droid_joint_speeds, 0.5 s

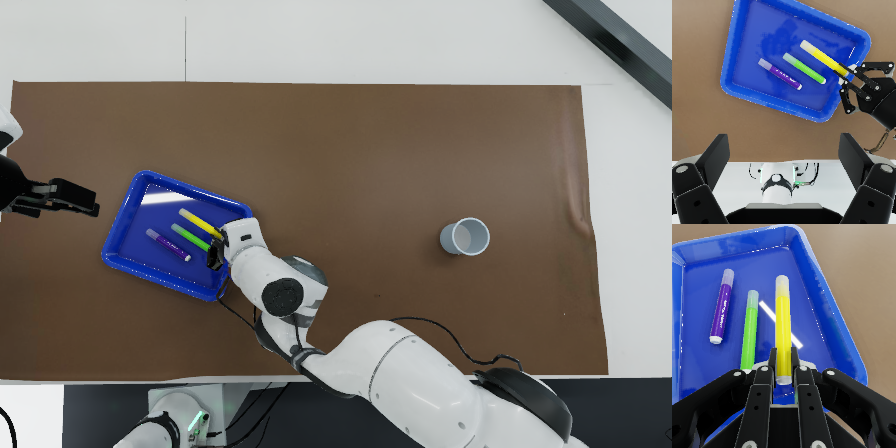R joints 38 37 12 -100 -19 179 9, 500 247 83, 36 58 -73, 83 -55 -3, 16. L joints -3 -1 -3 -88 -1 81 -3, 516 382 364, -14 -1 -99, 0 -100 1, 87. Camera 442 -23 870, 10 -3 -99, -1 -100 3

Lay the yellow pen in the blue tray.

[-0.01, 0.02, 0.01, 0.02, 0.00, 0.00, 0.00, 1.00, 0.00, 0.00, 0.00, 0.00, 0.00, 0.00, 0.00, 0.00]
